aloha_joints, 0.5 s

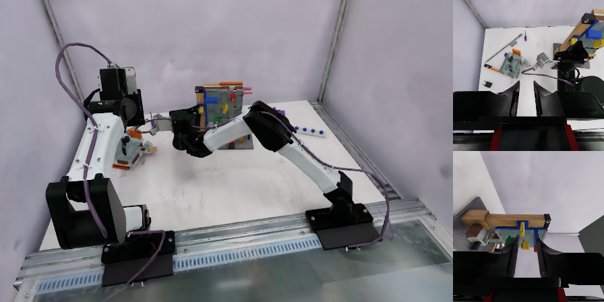R joints 60 143 104 41 68 -93, 436 94 181, 99 -15 1, -1 2 100, 36. L joints -3 49 54 -32 0 0, 288 291 268, 90 -4 -44, -4 -100 0, 30. Camera -472 137 727, 76 -14 -63, -17 -98 0
[-0.050, 0.851, 0.948, -0.551, -0.002, -0.006, 0.34, 1.041, 2.502, 1.823, 0.711, 1.187, -1.616, 0.40]

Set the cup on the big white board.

[-0.050, 0.851, 0.948, -0.551, -0.002, -0.006, 0.34, 1.064, 2.527, 1.835, 0.702, 1.220, -1.604, 0.41]
